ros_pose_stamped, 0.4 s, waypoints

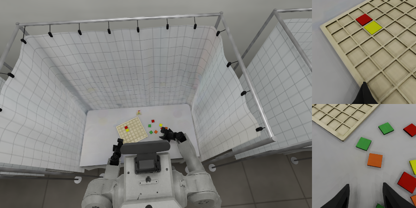R 391 -99 43, 32 68 -66, 87 -48 -7, 43. L 358 239 19, 78 -13 -62, -24 -96 -11, 0. Camera 37 -30 1355, 44 -3 -90, -7 -100 0
right_pose: {position: {x: 0.3905, y: -0.0989, z: 0.0433}, orientation: {x: -0.791, y: -0.451, z: -0.339, w: 0.236}}
right_gripper: {position: 0.0433}
left_pose: {position: {x: 0.3576, y: 0.2389, z: 0.0186}, orientation: {x: 0.889, y: -0.135, z: 0.438, w: 0.005}}
left_gripper: {position: 0.0000}

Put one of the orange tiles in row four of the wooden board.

right_pose: {position: {x: 0.3618, y: -0.1902, z: 0.0281}, orientation: {x: -0.842, y: -0.308, z: -0.394, w: 0.202}}
right_gripper: {position: 0.0445}
left_pose: {position: {x: 0.3575, y: 0.2388, z: 0.0186}, orientation: {x: 0.889, y: -0.135, z: 0.438, w: 0.005}}
